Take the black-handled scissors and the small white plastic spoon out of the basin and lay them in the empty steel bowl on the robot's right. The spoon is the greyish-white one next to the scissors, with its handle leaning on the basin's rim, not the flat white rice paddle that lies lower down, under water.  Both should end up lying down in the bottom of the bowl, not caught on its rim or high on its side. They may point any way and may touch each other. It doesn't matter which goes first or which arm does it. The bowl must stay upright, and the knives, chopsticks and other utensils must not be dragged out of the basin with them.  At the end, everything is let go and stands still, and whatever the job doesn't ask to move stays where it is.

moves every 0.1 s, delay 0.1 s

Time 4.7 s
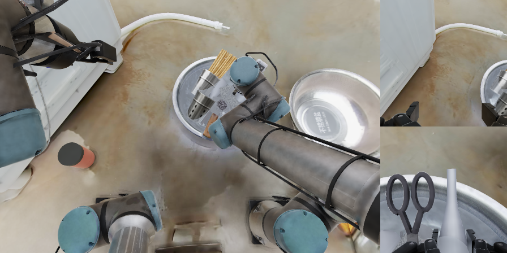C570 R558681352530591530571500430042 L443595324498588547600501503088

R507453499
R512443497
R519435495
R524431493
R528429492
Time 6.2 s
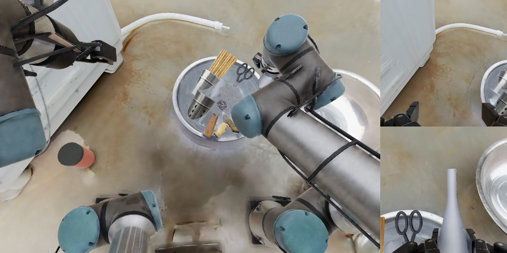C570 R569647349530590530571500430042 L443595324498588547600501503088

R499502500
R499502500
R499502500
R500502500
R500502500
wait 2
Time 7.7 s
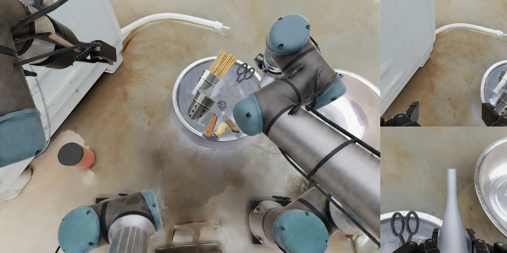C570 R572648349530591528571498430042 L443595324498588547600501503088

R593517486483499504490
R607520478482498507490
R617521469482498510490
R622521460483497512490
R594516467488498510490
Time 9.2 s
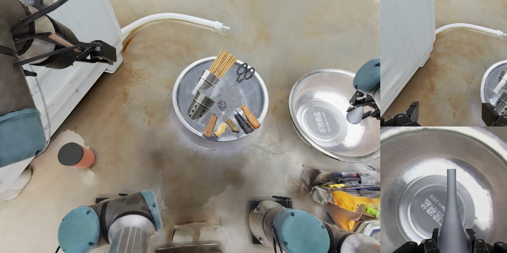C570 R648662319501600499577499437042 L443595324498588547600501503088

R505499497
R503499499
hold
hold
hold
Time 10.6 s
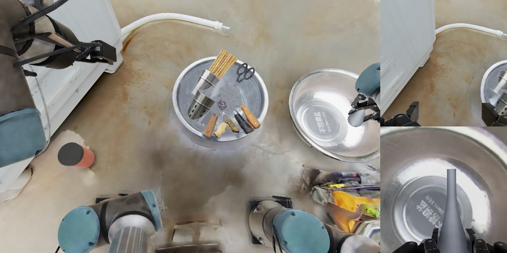C570 R650665319500600500577500436042 L443595324498588547600501503088

R499525499
R499525499
R499526499
R498526499
R498527498
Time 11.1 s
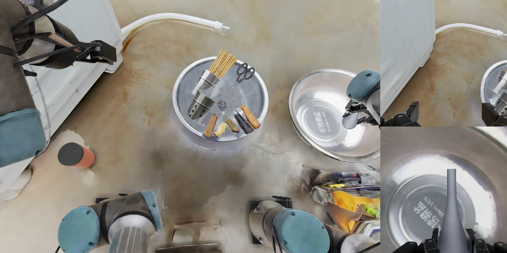C570 R650672319500600500577500436042 L443595324498588547600501503088

R498527498
R498527498
R499527499
R499527499
R499527499
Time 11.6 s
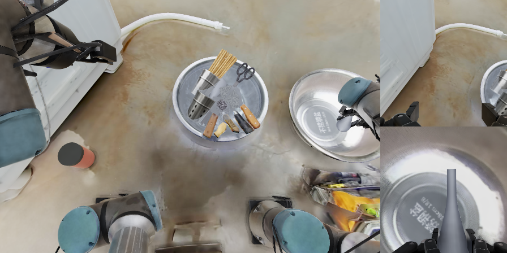C570 R650680319500600500577500436042 L443595324498588547600501503088

R499527499
R499526499
R498526498
R498526498
R498527498
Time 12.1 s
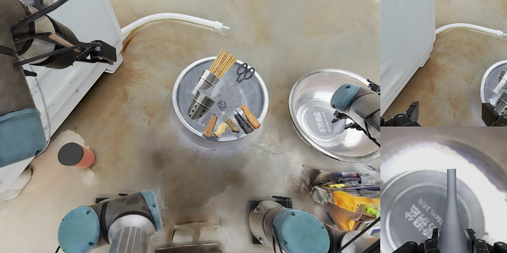C570 R650687319500600500577500436042 L443595324498588547600501503088

R499527498
R499524499
R499521499
R499516499
R498513498
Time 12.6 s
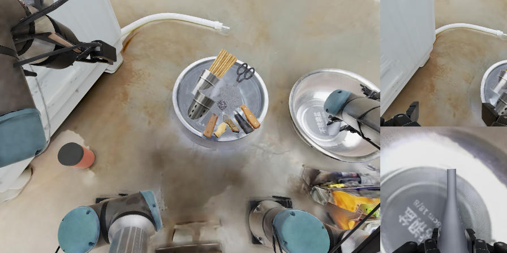C570 R650694319500600500577500436042 L443595324498588547600501503088

R498510498499499500514
R498507498499499500513
R499505498500499500513
R499504499500500500513
R499503499500500500509
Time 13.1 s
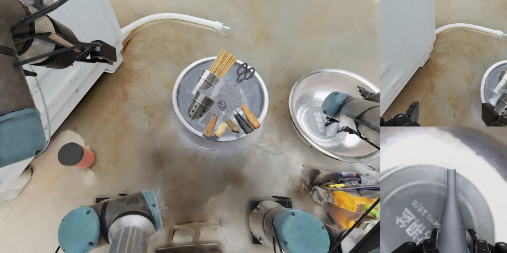C570 R650696319500600500577500437050 L443595324498588547600501503088

R499502499
R498487499
R498472500
R493451502
R488434507
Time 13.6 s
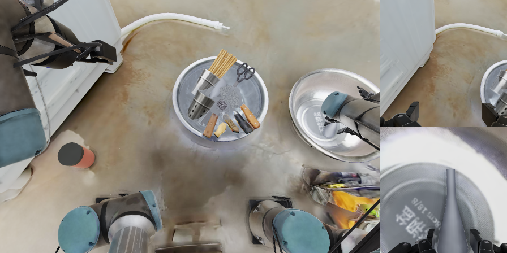C570 R649695318500600500577500437055 L443595324498588547600501503088

R482424509500500500493
R477418511500500500493
R474416512500500500490
R472414513500500500490
R479434510500500500492
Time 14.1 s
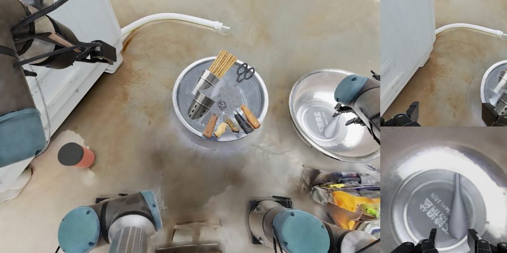C570 R644674320500600499578500437048 L443595324498588547600501503088

R478434510501500500493
R477432510501500500495
R482446508
R487460506
R492475504
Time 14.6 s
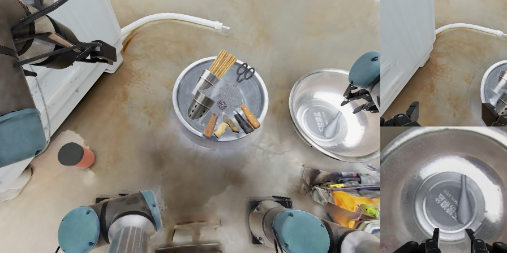C570 R637654323500600500578500437040 L443595324498588547600501503088

R496486502
R498493501
hold
R501502500
R502504500
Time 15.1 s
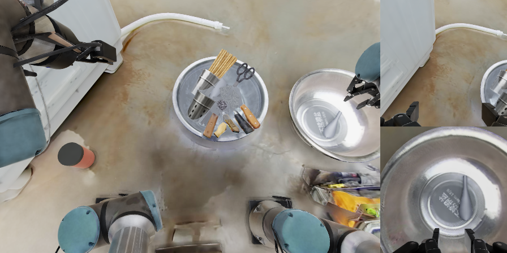C570 R635649324500600500578500437040 L443595324498588547600501503088

R502504500
R502504500
R501504499
R501504499
R500502499
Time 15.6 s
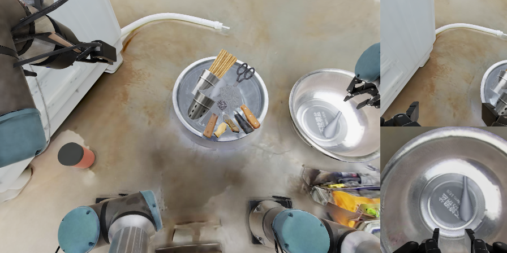C570 R636649324500600500578500437040 L443595324498588547600501503088

hold
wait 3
R497500503
R488503513500500498500
R473508527500500496500
R454515544501500493500
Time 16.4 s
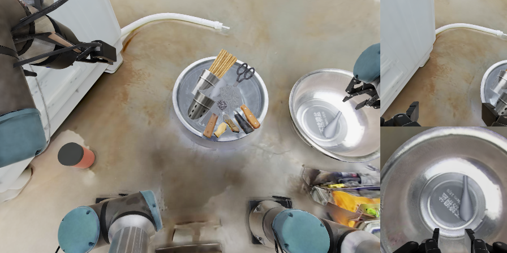C570 R635650325500600500578500437040 L443595324498588547600501503088

R433521557502500490500
R412526567504499488500
R392529572507499487500
R411523556506499490500
R398523554508499490500
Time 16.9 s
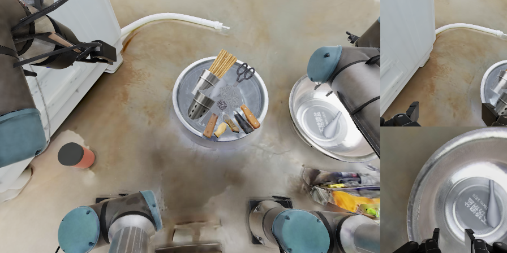C570 R614656342510599503577493437040 L443595324498588547600501503088

R387523549510500491500
R408518537509500493500
R395520534511500494500
R388520528512499495500
R380520522514499496500
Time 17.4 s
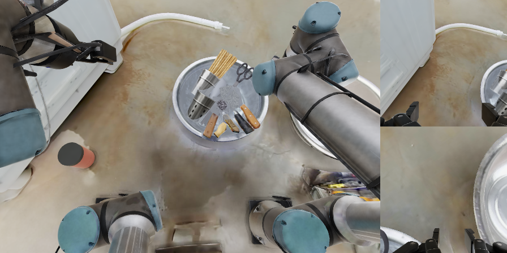C570 R584662355519597512577492437040 L443595324498588547600501503088

R381519516514499497500
R394516509513499498500
R418511504510499499500
R446507501507499499500
R468504500504500500500
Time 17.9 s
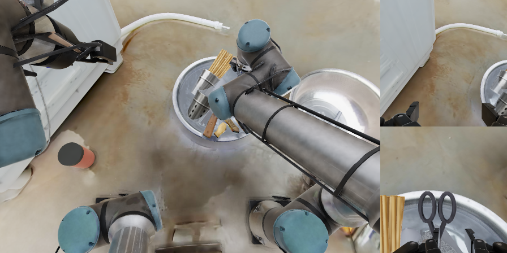C570 R552667360522594525578498437040 L443595324498588547600501503088

R483502500
R492501500
R496501500
R498501500
hold
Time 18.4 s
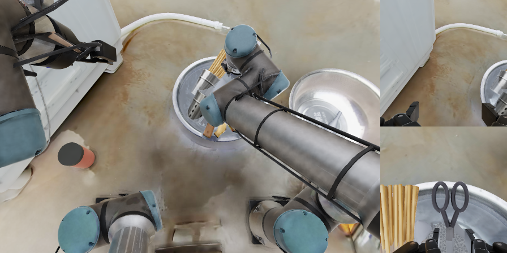C570 R546668360522594527577500437040 L443595324498588547600501503088

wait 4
R502505502
R503511503
R504513504
R505517505
R506519506
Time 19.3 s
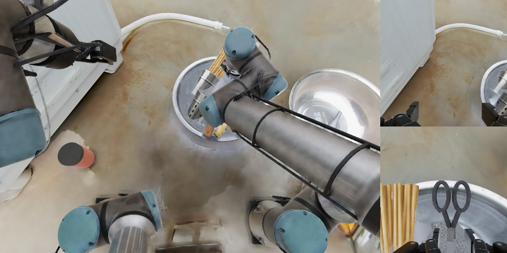C570 R546670360522594527578500437040 L443595324498588547600501503088

R506521506
R506522506
R505518505
R504516504
R504513504
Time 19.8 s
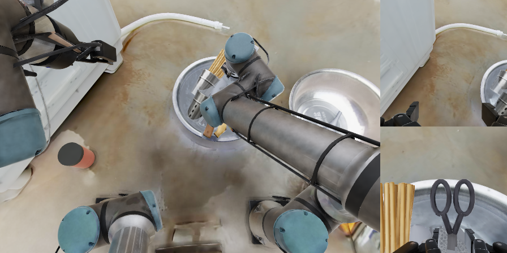C570 R548676362522594527578500437040 L443595324498588547600501503088

R503511503
R503509503
R503507502500500500460
R502505501500500500460
R502503501500500500460
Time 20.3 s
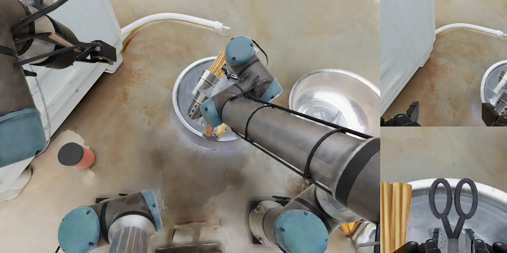C570 R549680363522594527578500437040 L443595324498588547600501503088

R501502501
R501501500500500500475
R501501500500500500476
R501495500500500500476
R501490500500500500476
R502479500
R502467500
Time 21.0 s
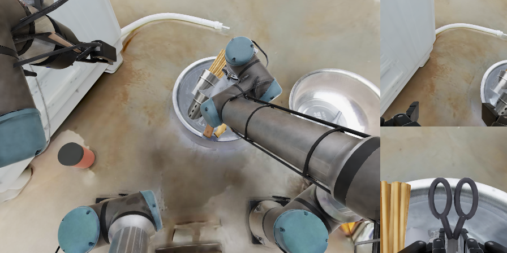C570 R549680363522594527578500437024 L443595324498588547600501503088

R507453499
R512442496
R518435493
R523430491
R527429490
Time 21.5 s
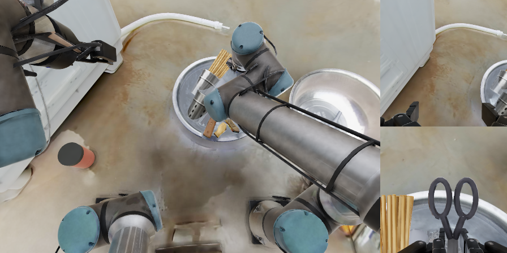C570 R552666362522594527578500437024 L443595324498588547600501503088

R529428489
R523444491
R516461494
R509477496
R504487498
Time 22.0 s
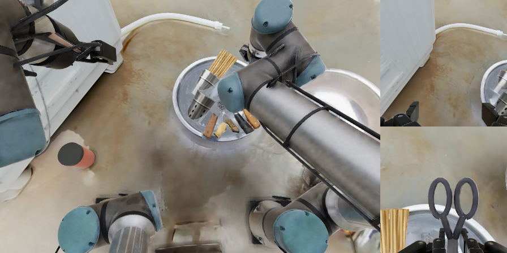C570 R559649359522594527578500437024 L443595324498588547600501503088

R502493499
R501495500
R500497500
R500498501
hold
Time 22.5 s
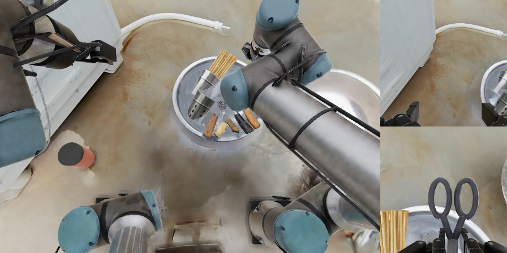C570 R560646359522594527578500437024 L443595324498588547600501503088

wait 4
R506503500499500500490
R522506498496500500490
R547511495493500500490
R576517490489500501490
R603522482486500503490
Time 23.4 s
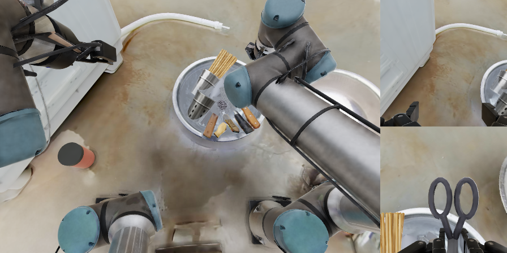C570 R564647359522594525578499437024 L443595324498588547600501503088

R624527471484500506490
R600522473487500505490
R607524463487500508490
R610524453487500510490
R616525443488500512490
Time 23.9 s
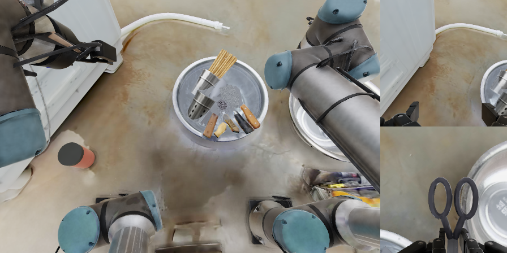C570 R596654353517598511578493437024 L443595324498588547600501503088

R591520452491500510490
R587519447493500511490
R577517447495500511490
R569515449496500510490
R554512457497500509490
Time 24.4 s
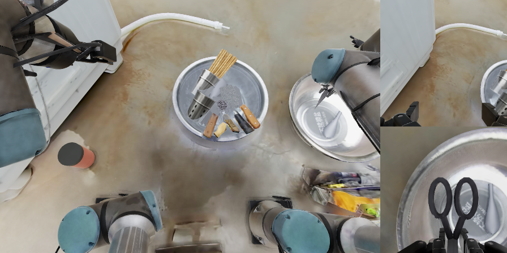C570 R625659338506600502578496438024 L443595324498588547600501503088

R536508469498500506490
R520506481499500504490
R510503489
R504502494
R502502496
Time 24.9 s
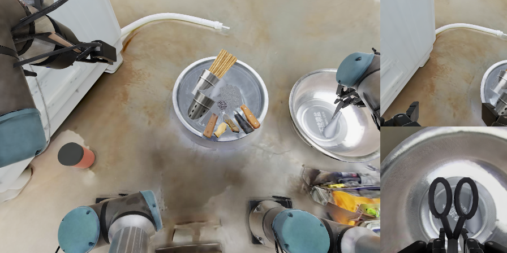C570 R636661330500600501578500438024 L443595324498588547600501503088

R501502498
R500502498
hold
hold
hold
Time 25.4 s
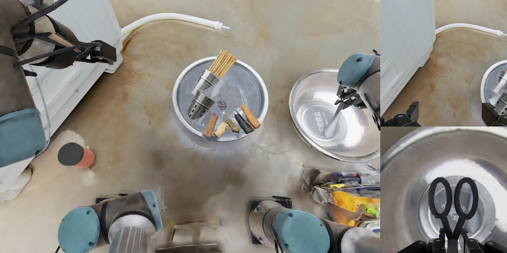C570 R636662329500600500578500438024 L443595324498588547600501503088

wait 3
R500505501
R500511501
R500517501
R500521501
R500523500
R500522500
